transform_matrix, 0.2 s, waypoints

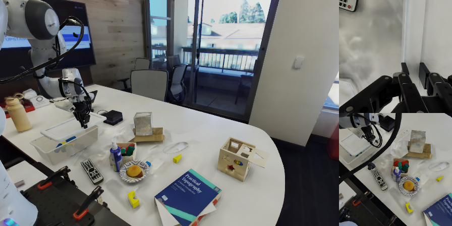R 493 369 160, -2 -2 -100, 3 100 -2, 21. Camera -12 -520 669, 78 44 -43, 49 -87 0
matrix: -0.999 0.026 -0.022 0.493 0.027 0.999 -0.019 0.369 0.021 -0.019 -1.000 0.160; gripper: 0.021

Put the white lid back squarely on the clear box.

matrix: -0.999 0.043 0.000 0.453 0.043 0.999 -0.004 0.370 0.000 -0.004 -1.000 0.175; gripper: 0.000
